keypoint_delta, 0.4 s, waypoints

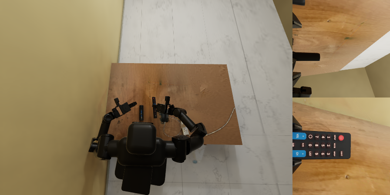R 84 1348 332, -72 60 35, 67 72 14, 46. L -129 1265 335, 74 40 55, 50 -87 -4, 71. Camera 1509, 0 95 30, 100 1 0

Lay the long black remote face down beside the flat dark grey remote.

R511498506494439521440427508 L520511505522455454555479457
